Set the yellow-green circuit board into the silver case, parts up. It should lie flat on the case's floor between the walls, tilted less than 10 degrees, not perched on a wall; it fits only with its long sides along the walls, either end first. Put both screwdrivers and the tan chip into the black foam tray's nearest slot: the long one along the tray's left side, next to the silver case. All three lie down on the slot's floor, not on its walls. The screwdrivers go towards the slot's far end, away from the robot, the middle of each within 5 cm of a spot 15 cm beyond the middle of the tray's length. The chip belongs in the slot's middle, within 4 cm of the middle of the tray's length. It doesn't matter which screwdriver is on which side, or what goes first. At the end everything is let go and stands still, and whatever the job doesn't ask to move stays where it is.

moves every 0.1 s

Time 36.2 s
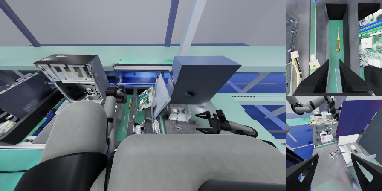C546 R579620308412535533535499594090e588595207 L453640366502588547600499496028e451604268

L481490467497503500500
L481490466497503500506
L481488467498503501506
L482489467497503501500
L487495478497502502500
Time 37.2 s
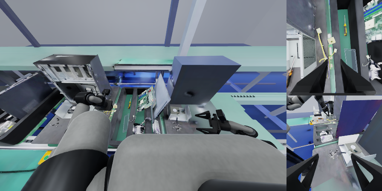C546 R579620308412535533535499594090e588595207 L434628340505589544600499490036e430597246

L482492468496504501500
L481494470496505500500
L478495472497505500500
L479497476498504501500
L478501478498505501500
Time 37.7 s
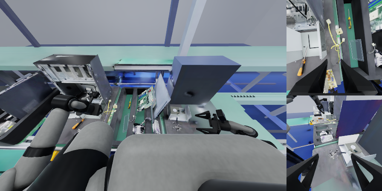C546 R579620308412535533535499594090e588595207 L421623329507590543599500485038e420586233

L475504480498507500500e482461472
L470505481498506501500e487466476
L474509482497506499506
L472510483497506499506
L467508485498505500500
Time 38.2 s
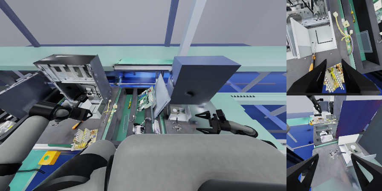C546 R579620308412535533535499594090e588595207 L405624322511590543597500475043e416574222

L483506491498503500500
L483505491499502500500
L474504490500504499500e506506494
L465504487500504499500
L467508487500503499500
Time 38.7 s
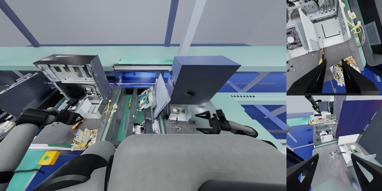C546 R579620308412535533535499594090e588595207 L391626317514590542595500469043e418576219

L469510490500504500500
L472512490500504499500
L484508493e504508503
L489508496499502500500e505511505
L489507500
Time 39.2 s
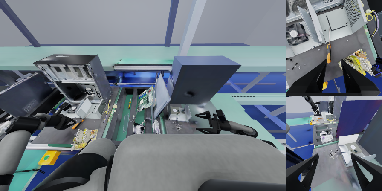C546 R579620308412535533535499594089e588595207 L379631313516590541593500464043e420579219

L487506499501502500500
L490507497
L493507498e505510506
L495505499499501500500e506513507
L495502501
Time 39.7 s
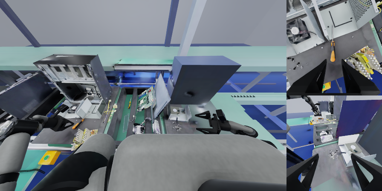C546 R579620308412535533535499594089e588595207 L374634312516590540593500462043e421583222

L495502500501501499500
L495504499
L496505499e505508506
L498503500e505508506
hold
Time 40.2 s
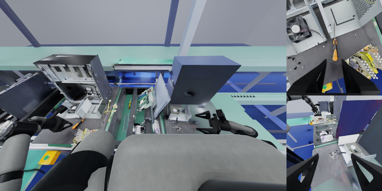C546 R579620308412535533535499594089e588595207 L372635312517590541592500461043e422585224

L502499501
hold
hold
L502512499
L502522498
L500518498
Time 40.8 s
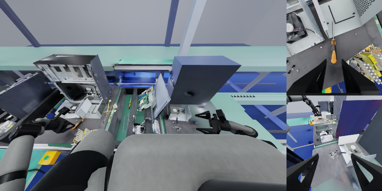C546 R579620308412535533535499594089e588595207 L373641312519590540592498461043e423586224

L498512499
L499511502e506509506
L500513501e507510506
L500509501
L500506502
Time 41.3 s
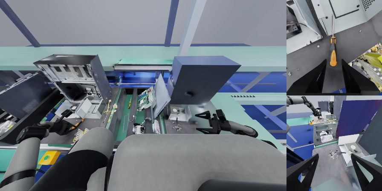C546 R579620308412535533535499594089e588595207 L373647312519590540592499461043e425589225

L499505503
L499506502
L499506502
L499506503
L499504502e504505505
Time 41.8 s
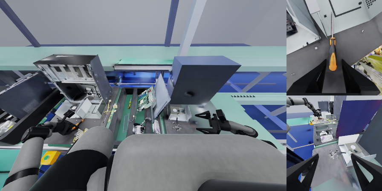C546 R579620308412535533535499594089e588595207 L374650313518590540592499461043e425590227

L498501501e504504504
hold
L500499501500501500465
L500499501500501500465
L500499500499500500479
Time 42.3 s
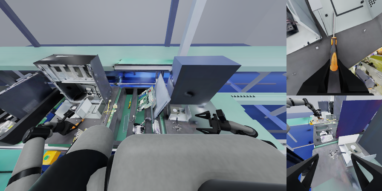C546 R579620308412535533535499594089e588595207 L373650313518590541592500461021e426591227

L500499500499500500487
L501499500500500500488
L501499500500500500488
hold
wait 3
L503486500
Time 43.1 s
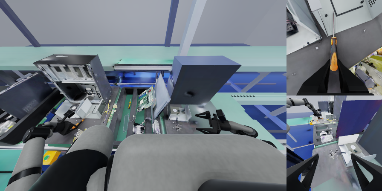C546 R579620308412535533535499594089e588595207 L374650313518590540592499461021e426591227

L506472500502500499490
L513457503507499498490
L521454503510496497490
L531462503509495496490
L535469504508495495490
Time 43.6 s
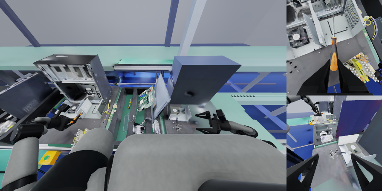C546 R579620308412535533535499594089e588595207 L383630315518584552594501466021e431593221

L536480508506496497490e521514495
L534489509503496499490e519514499
L534494509502496499490
L533492512502497500490
L532494512502496501490
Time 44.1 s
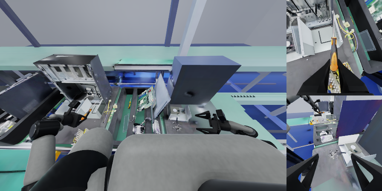C546 R579620308412535533535499594089e588595207 L401626319518581555596499472021e438599219

L533495512502496500490
L520495508502497500490
L519496510501497501490
L525497513501496501490
L535496517502497500490
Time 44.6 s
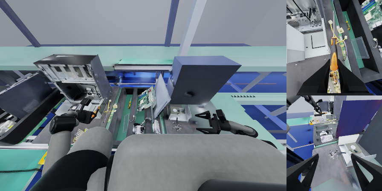C546 R579620308412535533535499594089e588595207 L416626325515580558598497478021e440601221

L519496510
L517497511500499502490
L523501515501497501490
L531501519501498501490
L516498513
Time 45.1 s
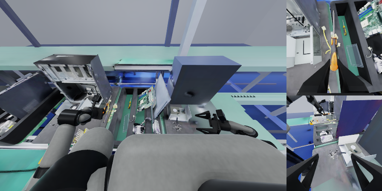C546 R579620308412535533535499594089e588595207 L428627331512579560598498482021e431596224

L515498516501499501490
L521501521502497500490
L526500525503497500490
L514496517503497500490
L512497519502497500490e500503518
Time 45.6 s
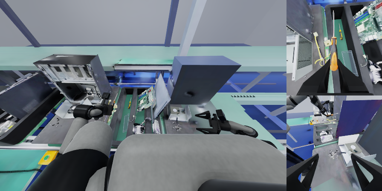C546 R579620308412535533535499594089e588595207 L439629339510579561599499485021e433599232

L515501525502496501490e503504525
L524503530502498500490
L510496522503497501490
L508497523503497500490
L511502528502496500490
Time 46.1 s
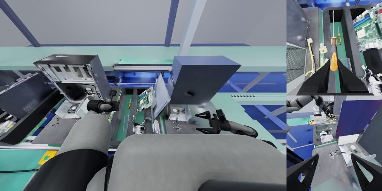C546 R579620308412535533535499594089e588595207 L447633349508579561599499489021e436602243

L516503532502497499490e522510529
L508497525503497500490e520509520
L509498520502498499490
L510502517
L507501517502498500490
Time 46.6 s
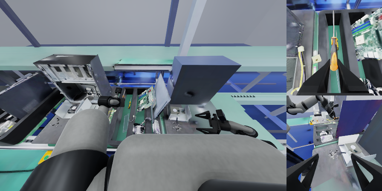C546 R579620308412535533535499594089e588595207 L453636360507578562600499491021e443605253

L503498516502497501490e517505512
L504498513e519506510
L507498510
L505499508
L502500508501499500490
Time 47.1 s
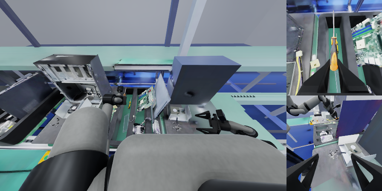C546 R579620308412535533535499594089e588595207 L455636364504578563600500493021e448607257

L503499508e512503505
L504498509e514503506
L504497506
L503498503
L500498502
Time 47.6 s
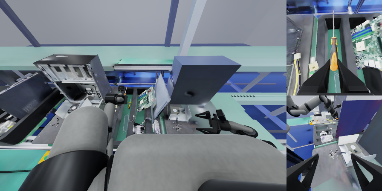C546 R579620308412535533535499594089e588595207 L456636367504577564600500494021e452608259

L500498501
L500498501
L500498501
L500498501
L499498501
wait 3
L500510511494498501490
L500520521489497502490
L502516524489498502490
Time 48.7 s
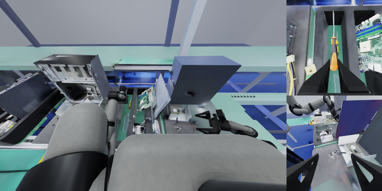C546 R579620308412535533535499594089e588595207 L456643371502584555600500496021e454606267

L500515523490498502490
L499522521488498503490
L500520516490499502490
L500518513494499502490e512487524
L498521511495499503490e513488520
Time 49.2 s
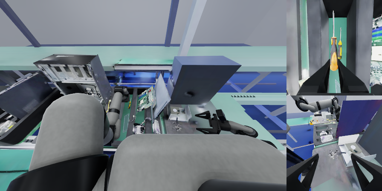C546 R579620308412535533535499594089e588595207 L455655379496592539600505499021e457598283

L502526507494500502490
L500523504495500502490
L499517504497500501490
L501506505
L501505504499500501490
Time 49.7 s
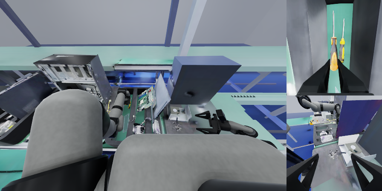C546 R579620308412535533535499594089e588595207 L454666379493595531600508499021e461594289

L500508503
L500508503499500501490
L499507502
L500504503500500500490
L501504503499500500490
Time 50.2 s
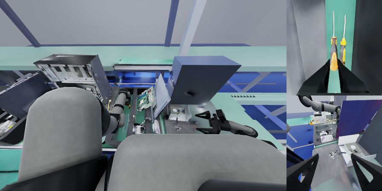C546 R579620308412535533535499594089e588595207 L454670379491595529600510499021e462591293

L500505503e508493508
L500504504e508494507
L502501503
L502500501
L500499501500500500514
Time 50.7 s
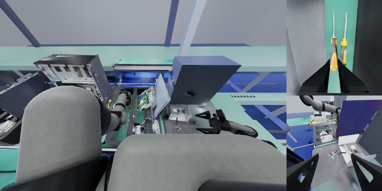C546 R579620308412535533535499594089e588595207 L454672380491596528599510498022e464590295

L500499501500500500508
L501498502500500500505
L501498502
hold
hold
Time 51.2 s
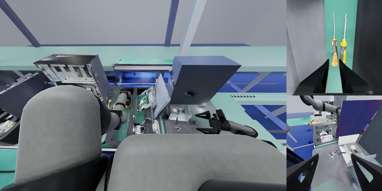C546 R579620308412535533535499594089e588595207 L454672380491596528599510498028e464589295

hold
hold
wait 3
L502476494506500497500
L504454489511500495500
L502445479512501494500e482539446
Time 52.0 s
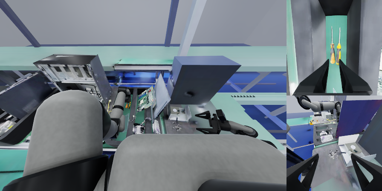C546 R579620308412535533535499594089e588595207 L457658382497592540600504499028e461596287

L498452470510501494500e485530450
L492465464505501496500
L485470461501502498500
L482480462498502500509
L481487465498502501509
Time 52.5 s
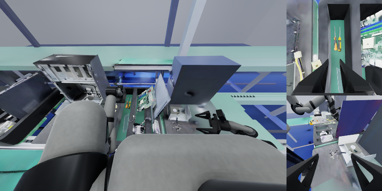C546 R579620308412535533535499594089e588595207 L450640366502588547600499497034e453605269

L484490466497503500505
L489494476497502500500
L486493477498501502506
L485489472498502501506
L480488467497502502500
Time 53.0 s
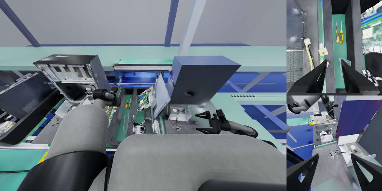C546 R579620308412535533535499594089e588595207 L444635354505589545600497494041e442603259

L486493477497502502500
L488493477497502502506
L486490471497502501506
L480487467497502502500
L489494476497503502500
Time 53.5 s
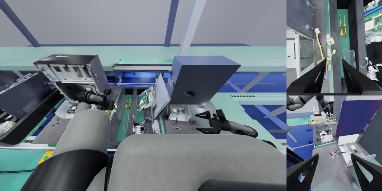C546 R579620308412535533535499594089e588595207 L436629342505590543600498493047e431598249

L489495476497503502506
L486492471497503501506
L482490467497503501500
L493497477497503500500
L492501476496501500505
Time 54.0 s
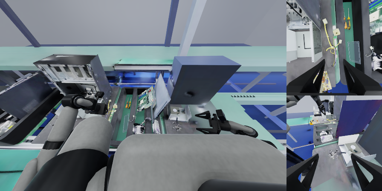C546 R579620308412535533535499594089e588595207 L428626331504591541600499491053e425593239

L488499471496499500505
L482498467495497501500
L494502477495500499500
L490505478495498500505
L482505473495495500505
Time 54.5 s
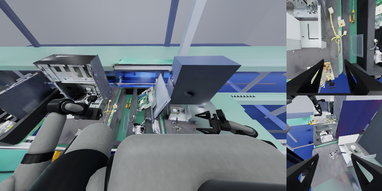C546 R579620308412535533535499594089e588595207 L420624320502593537600499496060e423589230

L479506468494494500500
L490507477495497499500
L490507478495497499505
L484506473494495499505
L480506470494494500500
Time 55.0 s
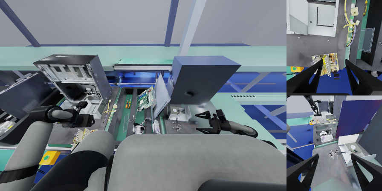C546 R579620308412535533535499594089e588595207 L410626308499595531600499507065e424586221

L489506477495497499500
L492505482496497499505
L489504484496497500505
L489503484497497500500
L492504485497498500500
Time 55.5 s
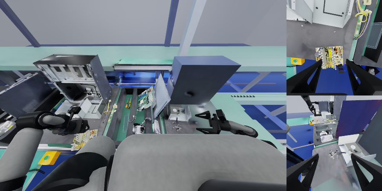C546 R579620308412535533535499594089e588595207 L404628299498596526599498513069e424583216

L495503489497499500500
L495502492
L496501493498499500500
L496502493
L496501493498499500500
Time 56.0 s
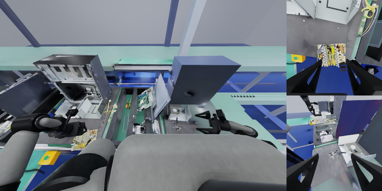C546 R579620308412535533535499594089e588595207 L402629296498597525599498516069e424582214

L496502491
L498500495498499500500
L500501497
hold
L502500498
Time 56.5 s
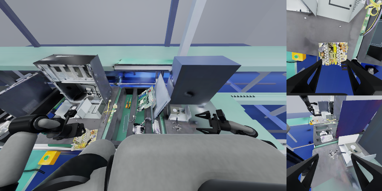C546 R579620308412535533535499594089e588595207 L400630295497597524599499517069e424582214

L502500498
L502501498
L502500499
hold
hold
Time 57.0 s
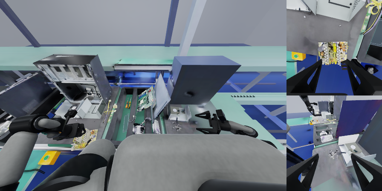C546 R579620308412535533535499594089e588595207 L401630294497597523599499517069e424582214

hold
hold
L499513498496496499500
L498525497492493499500
L497520498493494499500
L497512502498497500500
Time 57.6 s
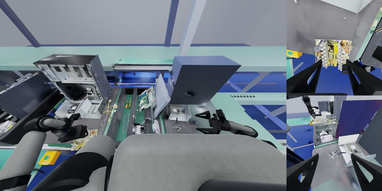C546 R579620308412535533535499594089e588595207 L401638293498599514597499523069e424585218

L498513502
L497514501
L497508500e505506501
L498506501e507509502
L501505502
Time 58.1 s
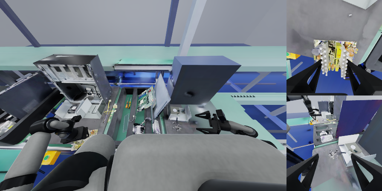C546 R579620308412535533535499594089e588595207 L400644293497599513597500524069e425586218

L501506502
L500506502
L500506501
L499507501e505505500
L499505500e505506501
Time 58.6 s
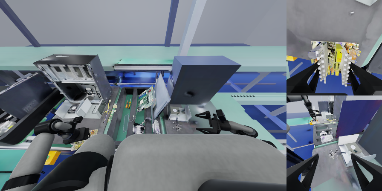C546 R579620308412535533535499594089e588595207 L400648293497599513597500524069e426587218

hold
L501498503
L499498502501500500461
L499498501501500500461
L500499500500500500475
